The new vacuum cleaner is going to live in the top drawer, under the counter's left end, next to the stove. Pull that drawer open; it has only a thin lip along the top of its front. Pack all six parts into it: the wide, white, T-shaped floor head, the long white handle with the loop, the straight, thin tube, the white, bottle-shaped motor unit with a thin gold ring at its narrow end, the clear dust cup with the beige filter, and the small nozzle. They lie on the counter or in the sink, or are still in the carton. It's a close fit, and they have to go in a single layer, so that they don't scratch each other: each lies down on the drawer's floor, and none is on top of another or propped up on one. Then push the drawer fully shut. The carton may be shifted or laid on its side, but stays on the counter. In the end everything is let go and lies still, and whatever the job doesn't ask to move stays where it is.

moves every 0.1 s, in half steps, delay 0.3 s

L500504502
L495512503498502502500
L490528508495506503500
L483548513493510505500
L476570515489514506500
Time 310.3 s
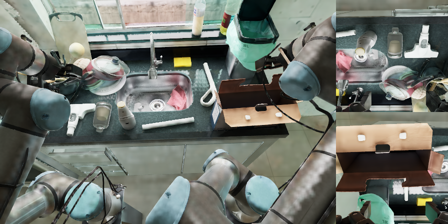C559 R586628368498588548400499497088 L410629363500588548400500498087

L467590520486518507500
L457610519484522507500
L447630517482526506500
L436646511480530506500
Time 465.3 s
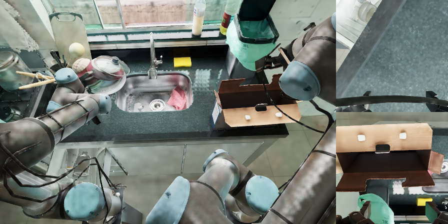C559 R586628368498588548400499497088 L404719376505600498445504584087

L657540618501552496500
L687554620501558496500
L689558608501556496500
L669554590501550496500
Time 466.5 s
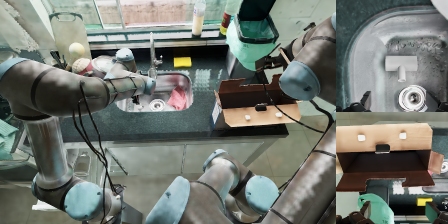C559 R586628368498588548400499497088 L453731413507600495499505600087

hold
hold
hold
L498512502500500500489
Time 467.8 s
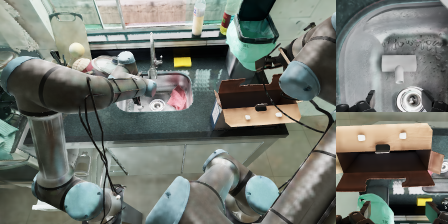C559 R586628368498588548400499497088 L453737414507600495500505600071

L499548506500502500486
L497548505500502500486
L497550503
L498550502
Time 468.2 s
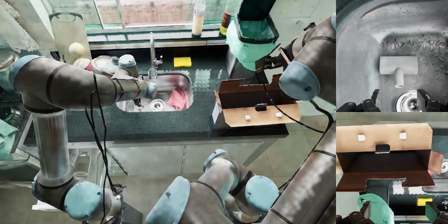C559 R586628368498588548400499497088 L453743415507600494500506600058

L500550500
L500550500
L500550498
L501552496
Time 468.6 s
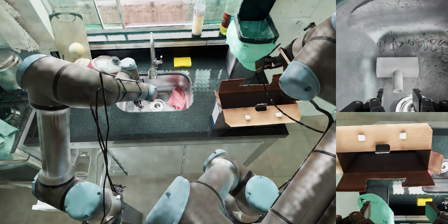C559 R586628368498588548400499497088 L453749416507600494501506600049

L503550497
L503548497
L503542495
L503538495
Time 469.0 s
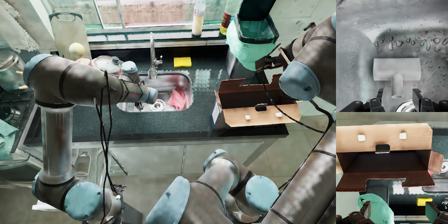C559 R586628368498588548400499497088 L453755416507600494501505600049

L503532495
L503528497
L501526496
L501524496
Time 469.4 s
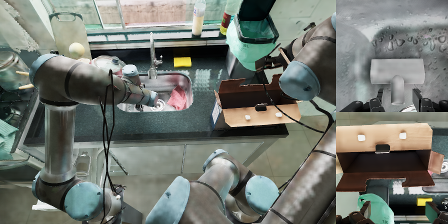C559 R586628368498588548400499497088 L453760416507600495501505600049

L501518496
L501512496
L501508496
L501504496
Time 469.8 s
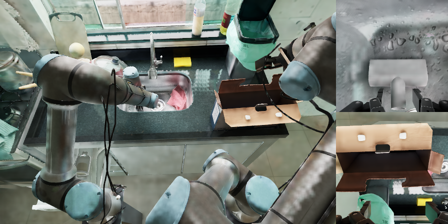C559 R586628368498588548400499497088 L453763415507600495501505600050

L500502498500500500460
L500502498500500500460
L500500500500500500460
hold
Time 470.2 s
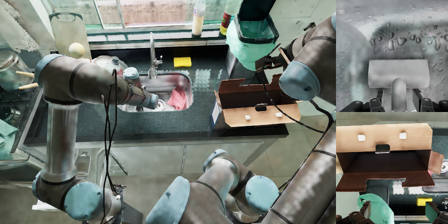C559 R586628368498588548400499497088 L454764415507600494501506600050

L500500500500500500463
L500500500500500500477
L500500500500500500477
L500500500500500500477
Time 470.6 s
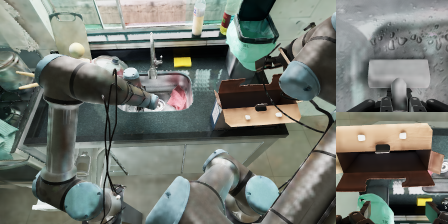C559 R586628368498588548400499497088 L454764415507600494501506600023

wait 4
L500492500
L500486500
L500480500
L500474500
L500464502
L500458502
L500456502
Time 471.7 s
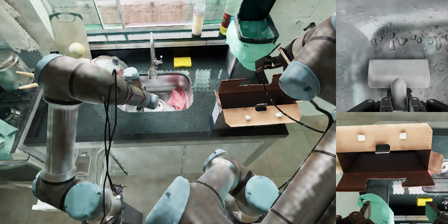C559 R586628368498588548400499497088 L454763415507600494501506600023

L500464502
L500474502
L500482502
L500490502
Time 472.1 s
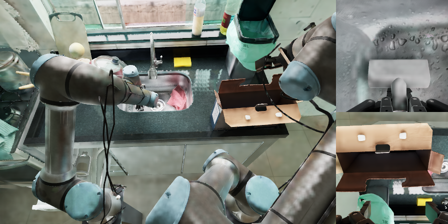C559 R586628368498588548400499497088 L454759415507600494501506600023

L502494502
hold
hold
hold
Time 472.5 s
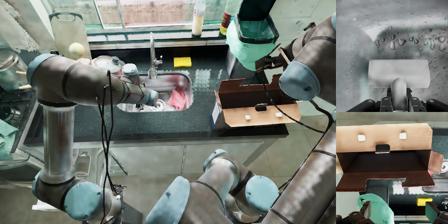C559 R586628368498588548400499497088 L454757415507600494501506600023

hold
L502476502502500502490
L501410506503500505490
L499326504506500510490
L495250495508500512490
L494284490508500510490
L488276479508500510490
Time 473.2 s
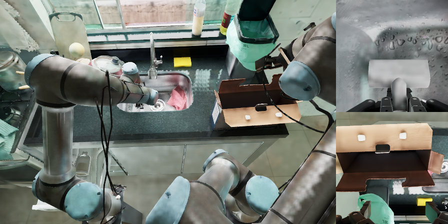C559 R586628368498588548400499497088 L454753415507600495501505600022

L487316475507498508490
L489366477505498505490
L491414484
L494452489
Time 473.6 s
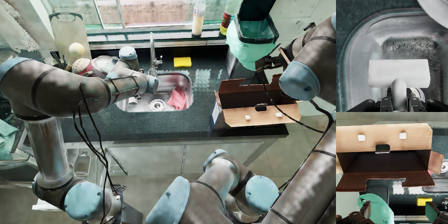C559 R586628368498588548400499497088 L453726415502600498501502600022

L497478493
L498490498
L500496498
hold
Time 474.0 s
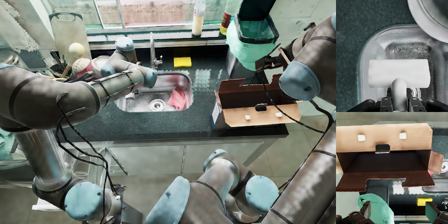C559 R586628368498588548400499497088 L452713413501600500500500600022

hold
hold
hold
L482500496500496500490
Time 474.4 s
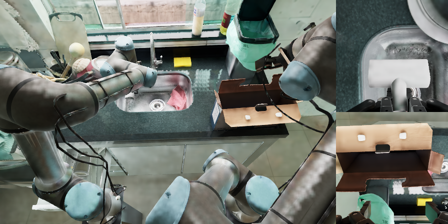C559 R586628368498588548400499497088 L452712412500600500500500600022

L438496485500486502490
L369492462498468502490
L289488426498446502490
L219488380496422499490
L263490392496434499490
L232494348496420499490
L307496379498440500490
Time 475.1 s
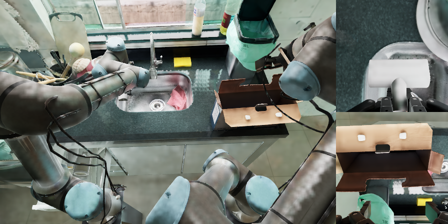C559 R586628368498588548400499497088 L435711407500600499485501599022

L273500326498422500490
L331502361498440500490
L300508299498420500490
L352508341498438500490
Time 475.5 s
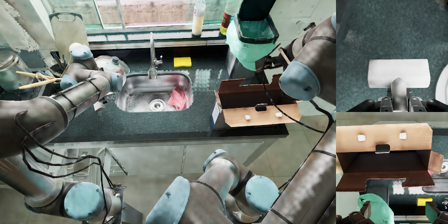C559 R586628368498588548400499497088 L408710393500600498459502591022

L331516277496420499490
L378514324498438500490
L368522267497420497490
L406518318498438498490
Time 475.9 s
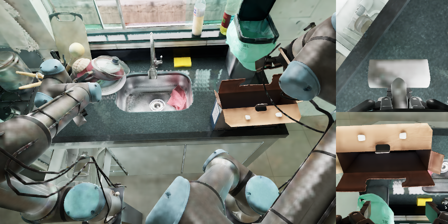C559 R586628368498588548400499497088 L386710373501600497435502576022

L408528272497422497490
L423536240497414497490
L444532285498428500490
L461538273498424500490
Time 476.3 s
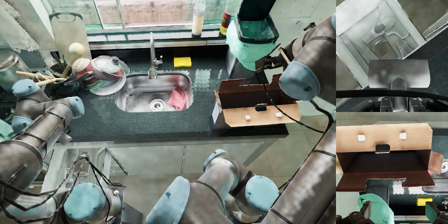C559 R586628368498588548400499497088 L369713346502600497414504551022

L481540285498428500490
L495542303498432498490
L504536341498446498490
L507526393498462498490
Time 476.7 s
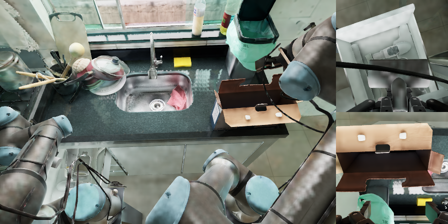C559 R586628368498588548400499497088 L362716322504600497403504524022

L506516436498478500490
L505508468500488500490
L503504484
L502502492
